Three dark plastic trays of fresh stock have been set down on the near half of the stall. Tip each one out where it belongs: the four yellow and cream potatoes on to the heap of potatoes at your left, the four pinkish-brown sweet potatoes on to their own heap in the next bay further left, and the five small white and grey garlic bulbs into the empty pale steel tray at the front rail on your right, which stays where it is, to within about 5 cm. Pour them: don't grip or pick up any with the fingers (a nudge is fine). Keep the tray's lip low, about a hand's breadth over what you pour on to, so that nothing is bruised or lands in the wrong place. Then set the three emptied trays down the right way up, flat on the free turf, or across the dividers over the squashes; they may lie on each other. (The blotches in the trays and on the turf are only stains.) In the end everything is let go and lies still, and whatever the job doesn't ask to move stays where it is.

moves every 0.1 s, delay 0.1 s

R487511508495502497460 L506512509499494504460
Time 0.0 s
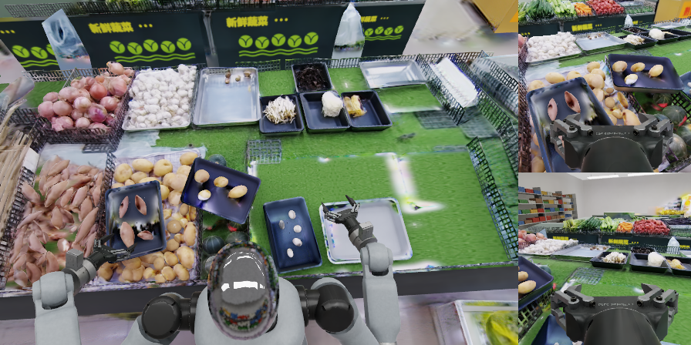C558 R569777396471532590595499531097e594778241 L371774352525559576595500469097e383740210

R473522515491504494460 L512524517498488508460
R454525517489503492460e552478547 L526531522498486510460e499496500
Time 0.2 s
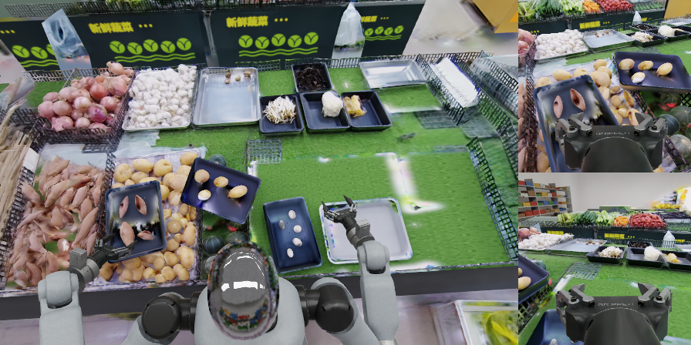C558 R564782399477540589596498526067e599778247 L373779356513562578598506479067e383741210

R449529516486504491463e579453573 L527533525498484512463e482479508
R443542508482505487475e575449605 L532540526496483513475
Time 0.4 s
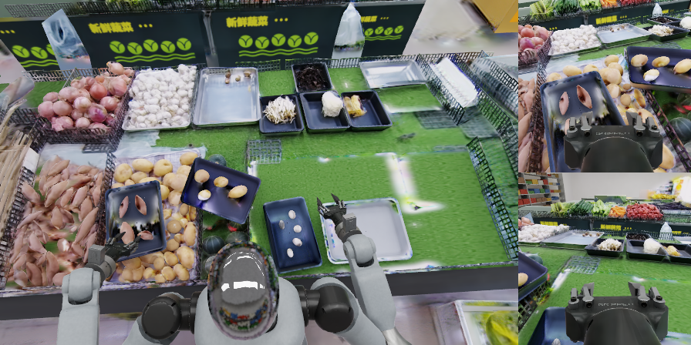C558 R558785402480545587597497524049e607774256 L375784360502562578599512489049e381739211

R440550502479506485487e546467632 L534544529495481514487e439499563
R439555491477507483500e514487642 L535549531495478516500e418499611
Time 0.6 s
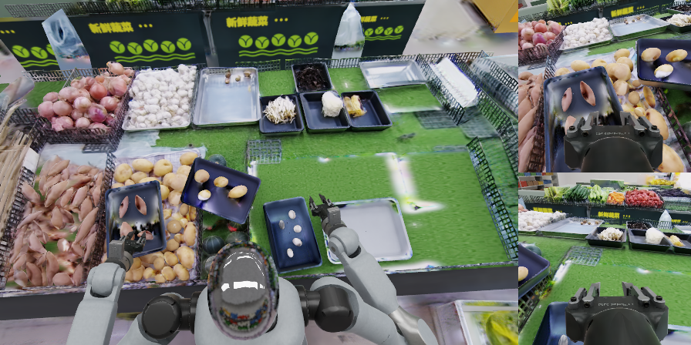C558 R548792404485554583598495521036e616769273 L379790365489564576598518499037e373738218

R441558483475508480500e482505643 L534555532494475518500e400457696
R442559471474508478500e477464666 L527562528492474520500e429382793
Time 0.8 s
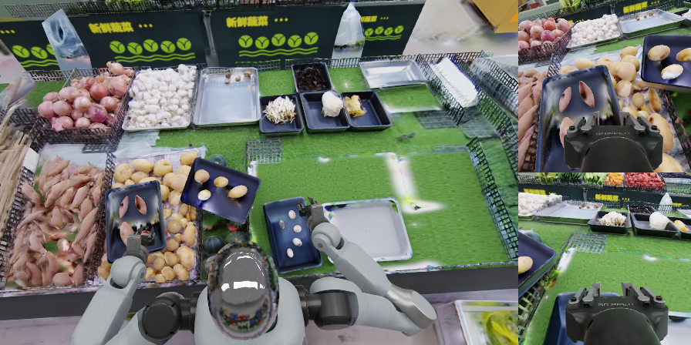C558 R539801402492565576598493516036e616769292 L386794374482561577598521506036e361735236

R439555463475506477500e454368714 L511574516488471522500e483380821
R451556450474507473500e411315722 L481578500485470525500e526403783
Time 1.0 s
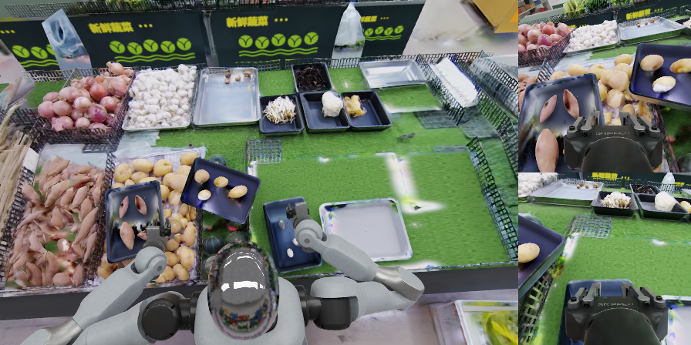C558 R518807398487573567598499519036e611765318 L397802383476562575597522513036e349721275

R472564438473511465500e378316704 L464573494486471527500e557437733
R501568432474514457500e352322676 L465553493491479522500e560466663
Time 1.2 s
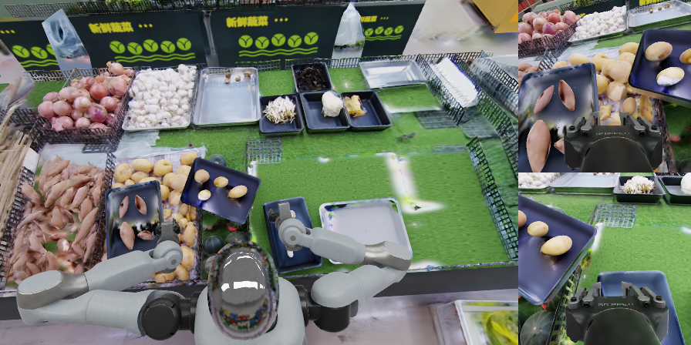C558 R498814386483582554597505523036e600754341 L391814382457563565590535526036e357711311

R529566435478517450500e338341638 L477532499496488514500e547488593
R551558453486517451500e350378593 L491512503499498505500
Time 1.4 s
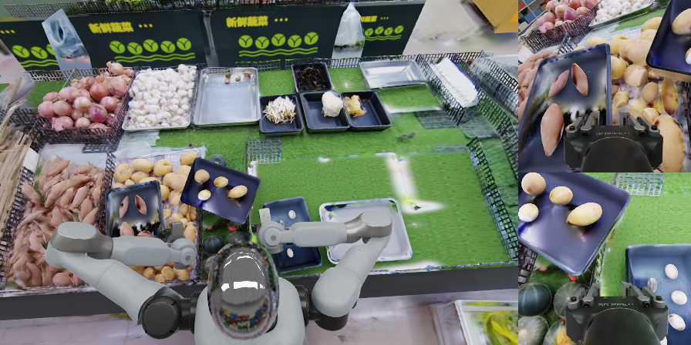C558 R494824373495591540598496521036e583740358 L388819382448561561585543530036e362708323

R547542475495513460500e380432547 L496502501
R518527495500505481500e436487513
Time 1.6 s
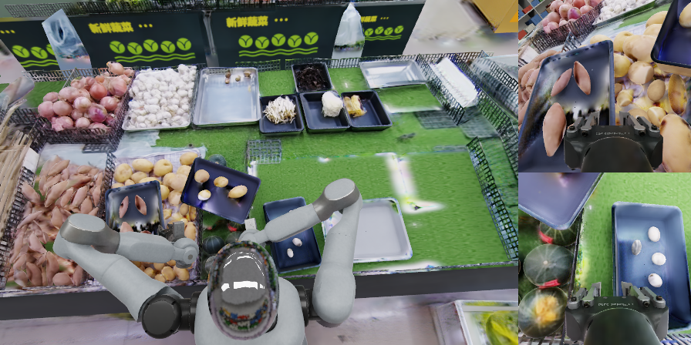C558 R506833366529589535593466512036e561726369 L387819382448560560585543531036e364708326

R498526491497502495500 Le509491510
R501520495498501498500 Le511489513
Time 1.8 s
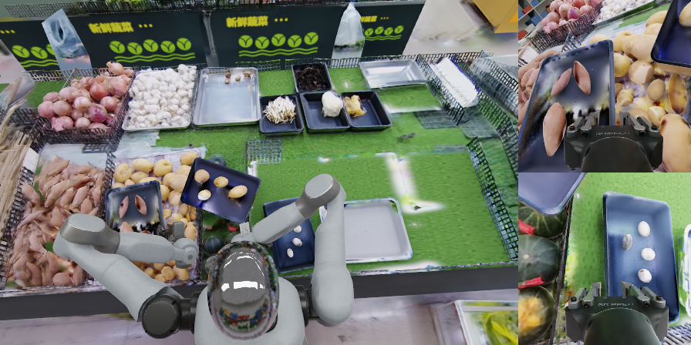C558 R506838365533589533592462511036e553726371 L387820382448561560585543531036e365707327

R502514499 L501499502
R503507501
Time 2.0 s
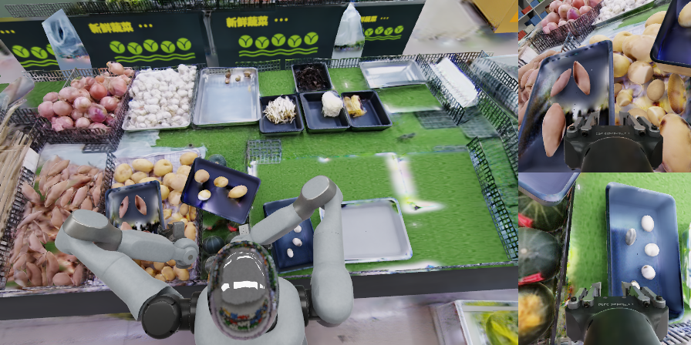C558 R506841364533589532592462511036e552728371 L387819382448560561585543530036e366706328

R501503500
hold
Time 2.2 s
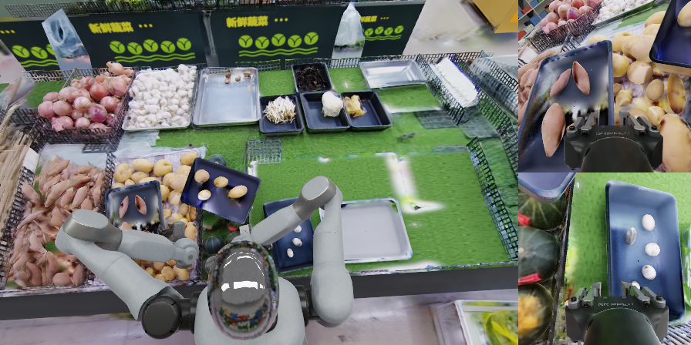C558 R506842364533589532592461511036e552728371 L387820382448560560585543530036e366706328

hold
hold
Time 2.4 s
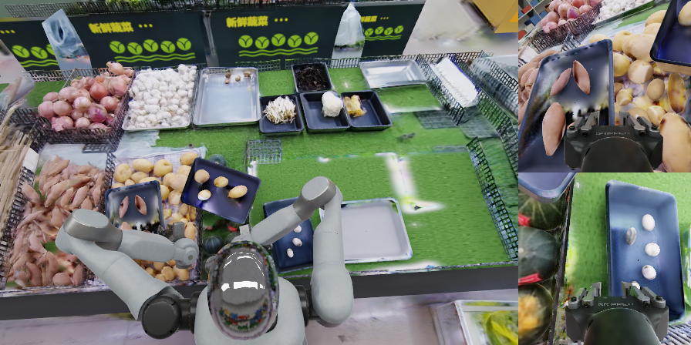C558 R506842364533589532592461511036e552728371 L387820382448560560585543530036e366706329

hold
hold
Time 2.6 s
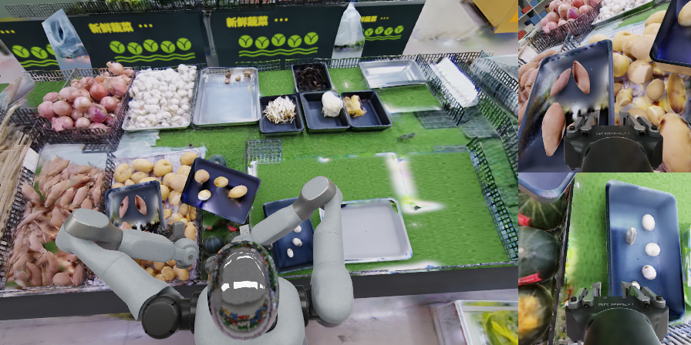C558 R506842364533589532592461511036e552728371 L387820382448560560585543530036e366706329

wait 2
R504511503 L493508505499500500500
R508521506 L486517509498499500500
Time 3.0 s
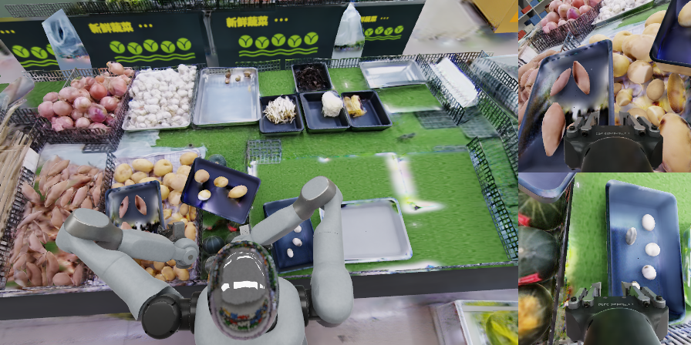C558 R506843365533589532592462511036e552729371 L387821383449561560585543529036e366706329

R512525506 L482521510
R511523506 L483520509499499501500e504504507
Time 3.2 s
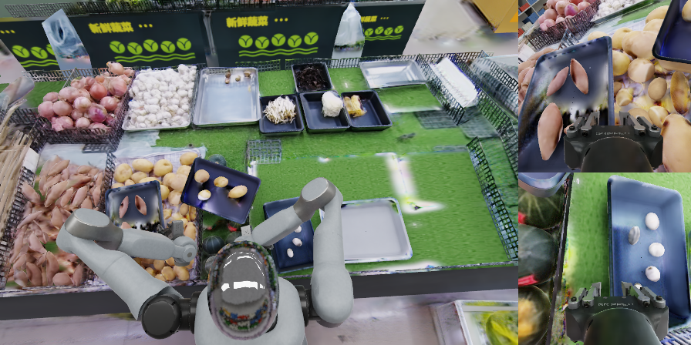C558 R508849366533589532592462511036e553731371 L383825385448562559585543530036e367707330

R511521506 L485518509e505503507
R510520506 L486517508
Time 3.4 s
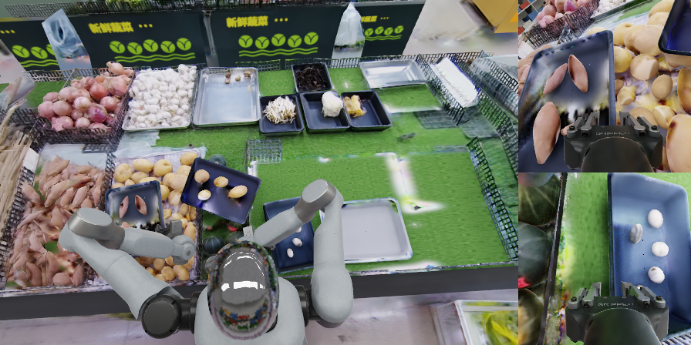C558 R510853367533589532592462511036e553734370 L381829387448562559585544530036e367708331

R508515504 L489514504
R506511503 L492510503
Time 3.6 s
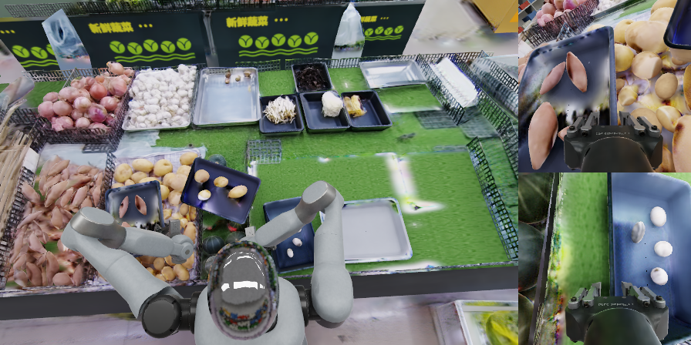C558 R512857368533589532592462511036e554735370 L378832388447562559585544530036e368710332

R503505502 L497505502
R502502501 L499502501
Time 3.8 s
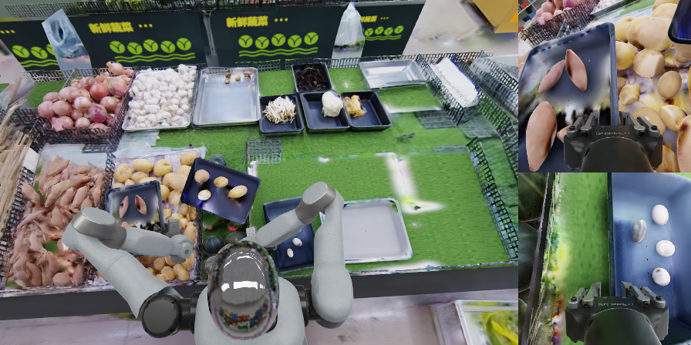C558 R512858369533589532592462511036e554736370 L377833389447561559584544530036e368710332

R501500500
hold
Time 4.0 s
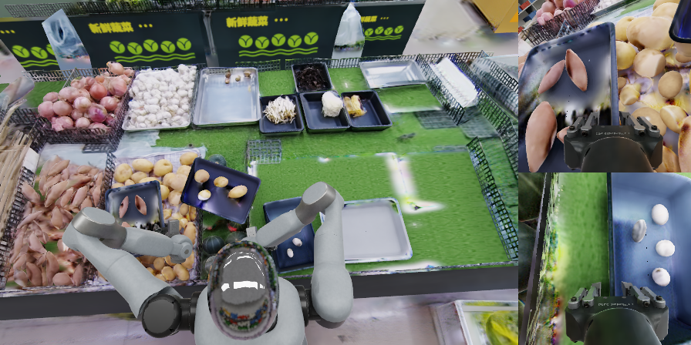C558 R512858369533589532592462511036e554736370 L377833389447561559584544530036e368710332

hold
R501501500499500499464 L500501500499500499464
R501501500499500499464 L499502500499500499464
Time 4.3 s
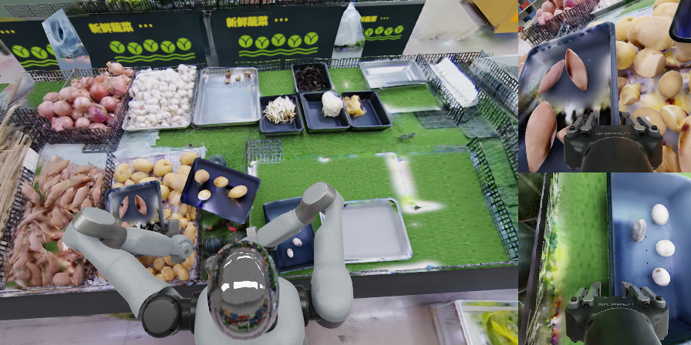C558 R512858369534589532591461511014e554736370 L378833389448562558585544529015e368710332

R501502501500500500476 L497501501500500500476
R500502500 L496501500500500501495
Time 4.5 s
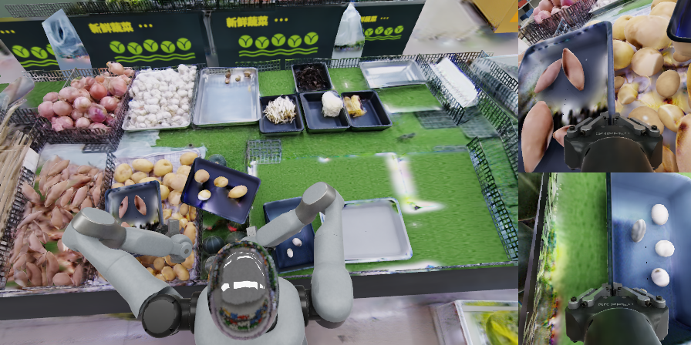C558 R513858369534589532591461511005e554736370 L378833389448562558585543529005e368710332

L496500500
R500500500 L496499500e504496504
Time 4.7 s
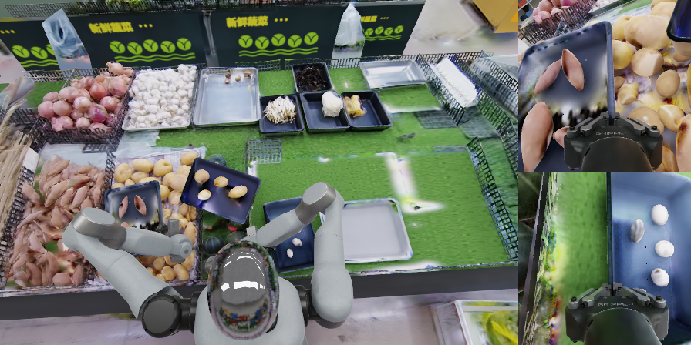C558 R513858369534589532591461511005e554736370 L378834389448562559585544529005e368710332

R500485500 L496484500e499485496
R500470500 L497468500
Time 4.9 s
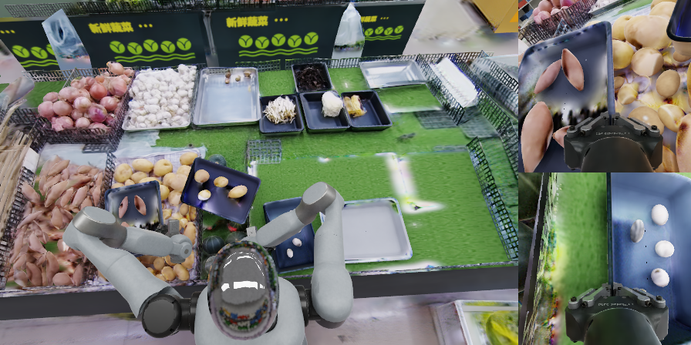C558 R513855368534589531591461511005e555733370 L377830389448562558585544529005e367706330

R499458501 L499468500
R498454502 L501476500
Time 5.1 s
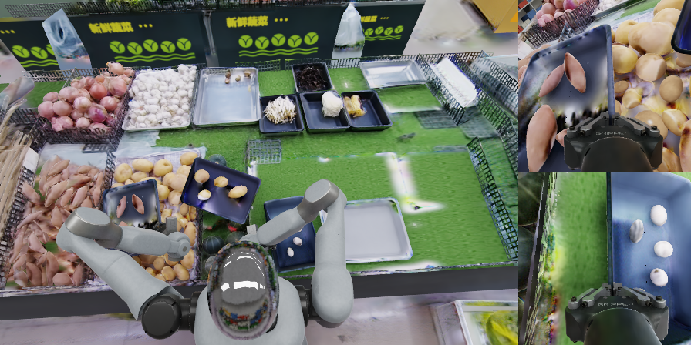C558 R513849368534589531591461511005e557730370 L377825389448562558585544529005e366704328

R498465501 L500487500
R498477501 L500494501
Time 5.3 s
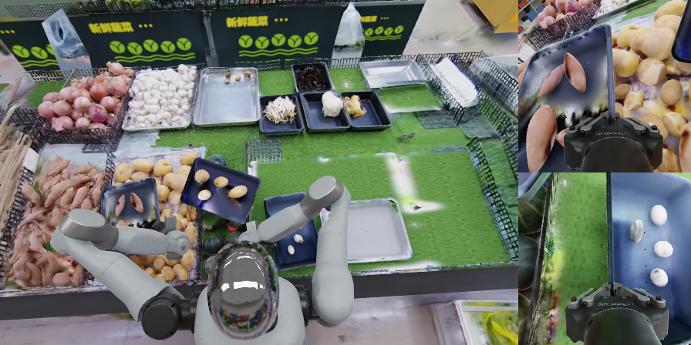C558 R512841369534589532592461511005e558725370 L377823389448563558585544529005e365702326

R500489500 L499497501
R500495501 L499497501e504495503
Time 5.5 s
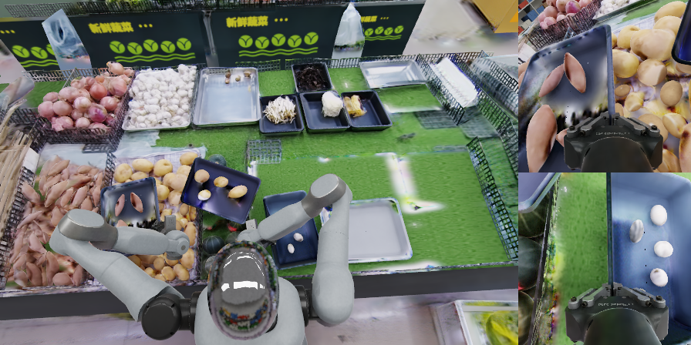C558 R512839369534589532592461511005e559724370 L377823388448563558585544529005e365702326

L499497501e504495503
L501497503
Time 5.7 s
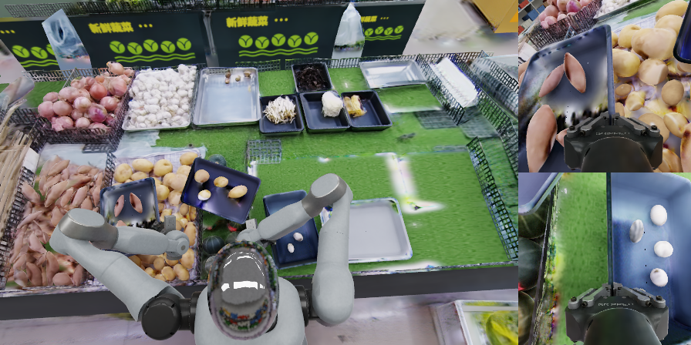C558 R512839369533589532592461511005e559723370 L377823388447563558585544529005e366701327

L501497503
L501498502
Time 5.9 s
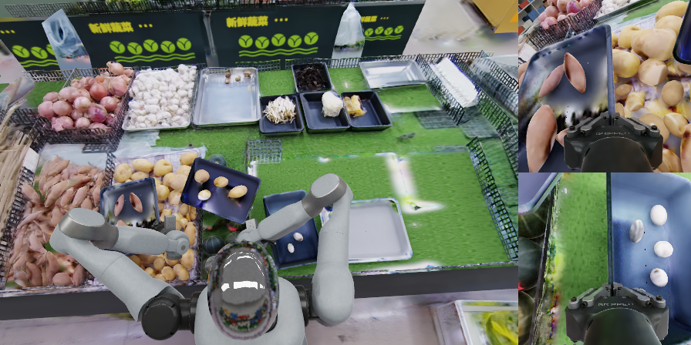C558 R513838369534589532592461511005e559723370 L377822389448562558585544529005e366701327

hold
hold
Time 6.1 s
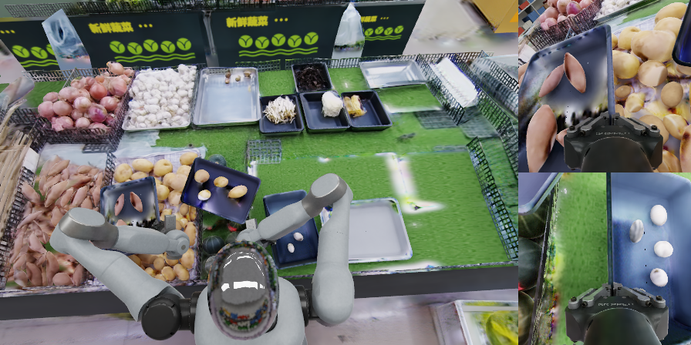C558 R513838369534589532591461511005e559723370 L377822389448562558585544529005e366701327

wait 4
R512493513501498503496 L487492509501500499496
R524487525501497506496 L475484518502499497496
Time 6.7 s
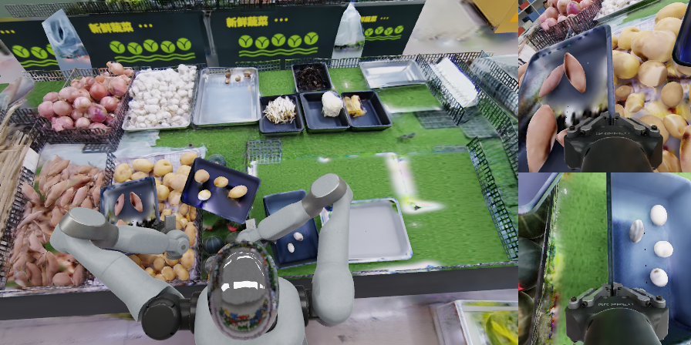C558 R515836372530590533592464513005e566720369 L375820391449563559586543529005e364699323

R538481535502497507496 L460477527503498497496
R542479537502496508496 L455477531503498496496
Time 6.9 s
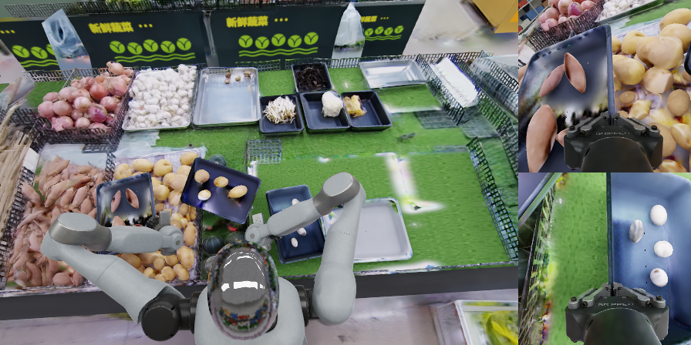C558 R520834378525591534594468516005e575715366 L369817395450564559587540529005e361697317

R547477539503496509496 L448475535504498496496
R549476540503496509496 L444475537505498495496e483504461
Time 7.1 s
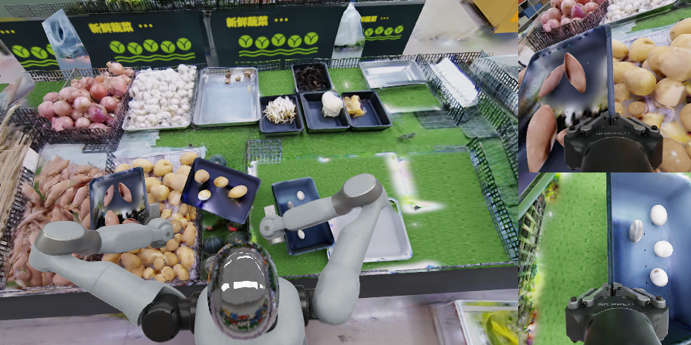C558 R528829386517591537595474519005e590709358 L360813401453565560588537530005e358696309

R548476536502497509496 L441474537505497496496e485508466
R546476534503497510496 L440474537504497496496
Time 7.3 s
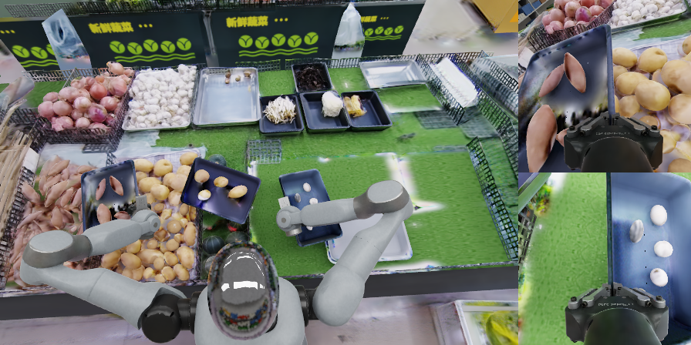C558 R537824393510592538595480523005e603705347 L349809408454565561589532532005e355696303

R539476527505499511496e554503437 L442472539505498496496
R535476521505501512496e546511437 L439470538506497496496
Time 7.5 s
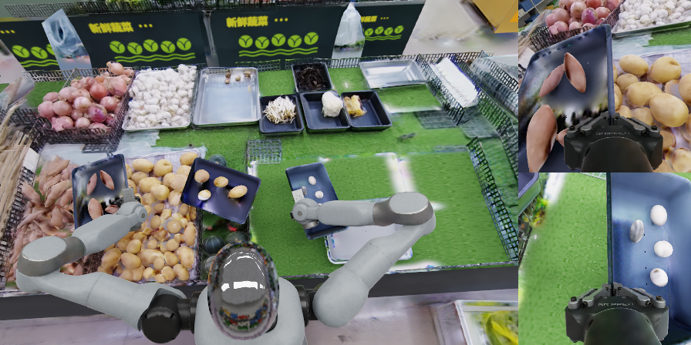C558 R547819400500591542596489525005e616705331 L336804417457565562590527534005e354697300

R523476512506501514496 L438471535505497496496
R518474508508502514496 L438471535504497496496
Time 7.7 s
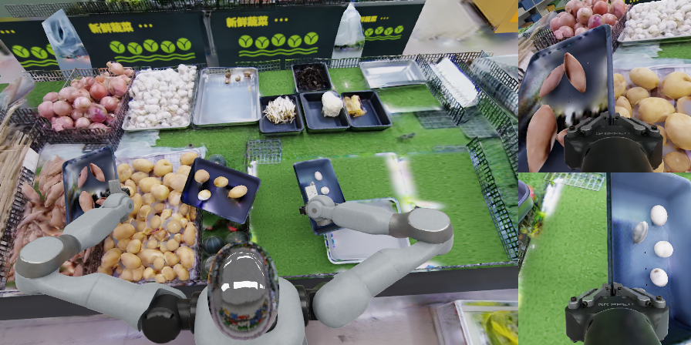C558 R551815403493589545597495524005e622707322 L328800422459566563591523535005e354697301

R514476500507501515496 L438471535504498496496e503504513
R512476498507501516496 L438470534505498496496e504507517
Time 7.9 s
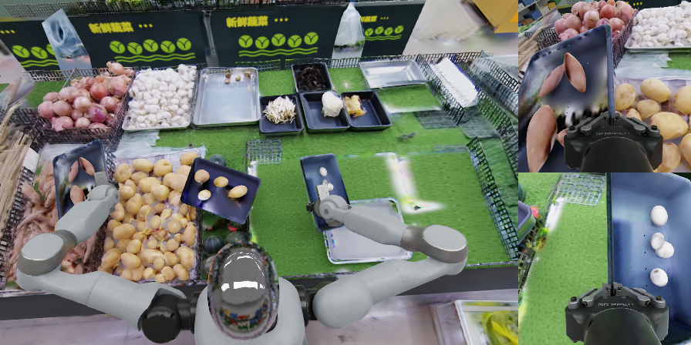C558 R553810403484585550597504524005e628711309 L318796429461566564592519536005e355697303

R515477499508502515496 L443471525507497496496
R516478497508502515496 L450471519509496497496
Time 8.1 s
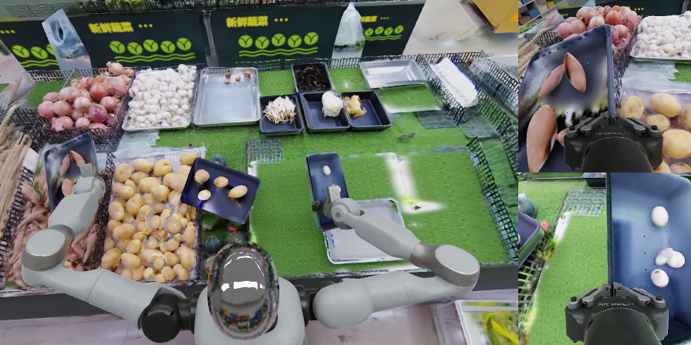C558 R556804402473579556596516524005e632719293 L304789435463564567591513538005e355699306

R518480496507502516496 L464473510511497496496
R520480497508502516496 L473472504513497495496
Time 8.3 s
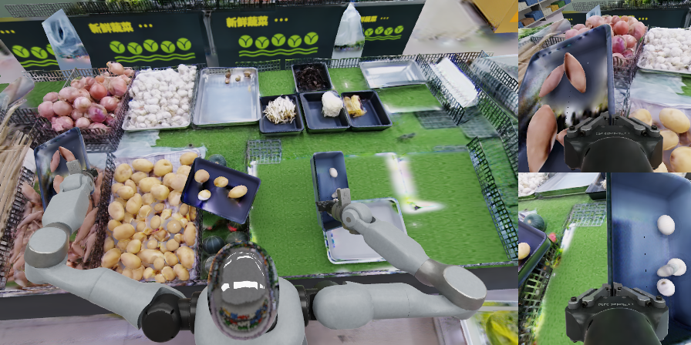C558 R559800401464572559593526525005e632725280 L298785437464560571591507541005e355701305

R524481498509503516496 L483473497515497495496
R525481496508503516496 L488472494516497495496
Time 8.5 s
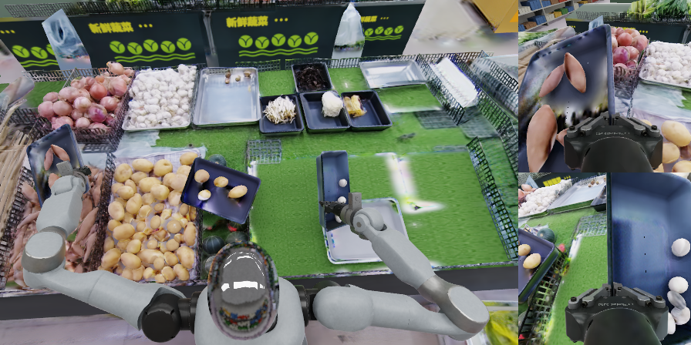C558 R562797400458566563591533526005e631730272 L295781436463555575590501543005e353702300

R528483495508503516496e491509460 L495474492516498494496
R530484494509502516496e491501466 L497474492517499494496
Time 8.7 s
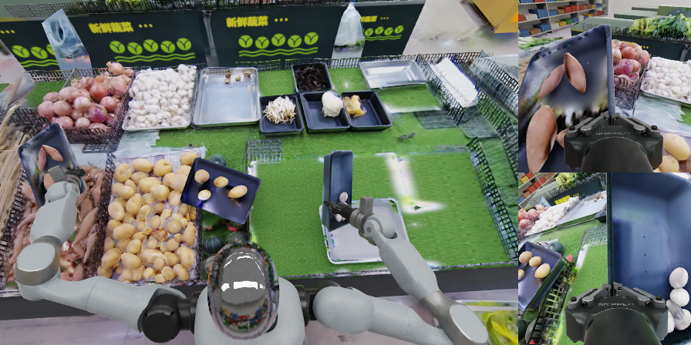C558 R567792399450553568585544528005e628732261 L293775432464546581589491545005e350707291

R533490491508502515496 L496475489518498495496
R534491491508503515496 L496476486518498495496
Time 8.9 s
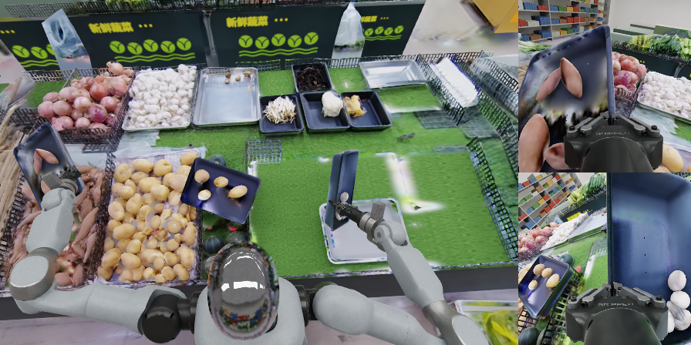C558 R572790397446546571581550530005e627733257 L291772430464540584588484545005e349711285

R534491490509503516496 L496477483517498495495
R535492488509502517496e495500487 L496474483518499495495
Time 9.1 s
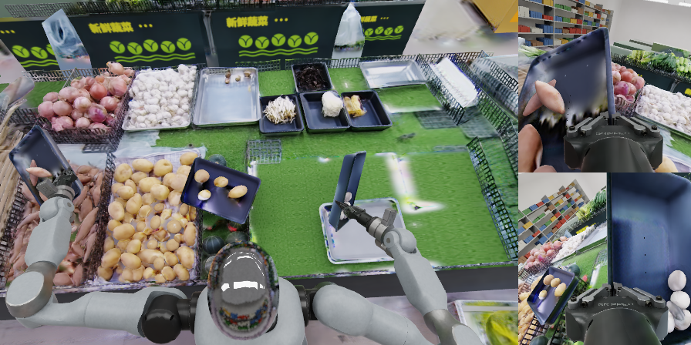C558 R577787395442534574575557533005e625734253 L290769426463532587586476545006e348719277

R537495487509502517496e498499494 L496473481519499495495
R538498486509502516496 L496473480519498495494
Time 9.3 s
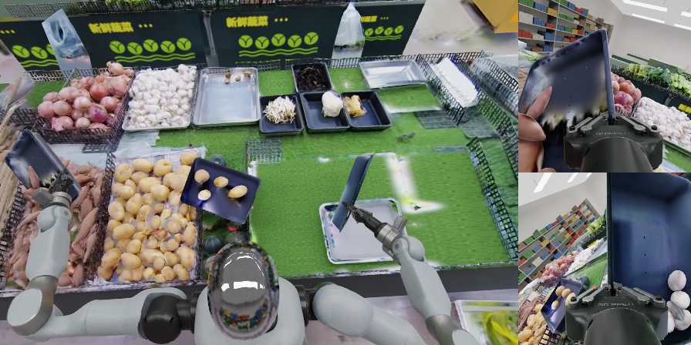C558 R584784393439520576568564537005e624735251 L288766421463522590585468542006e349729269

R538500486508503516496 L495476477519498495494e509533472
R537499487509503516496 L496477475520499496494e510529474
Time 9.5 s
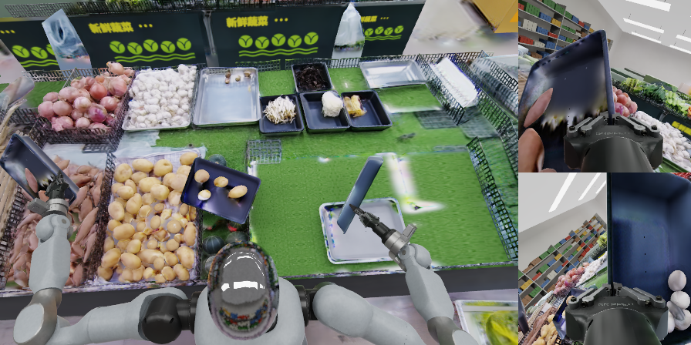C558 R591783390438508578560569540005e624736251 L287762416462511592582459539006e351736263

R531500488508502514496 L495482470519498496494
R527501490506501511496e503506511 L495487467519498496494
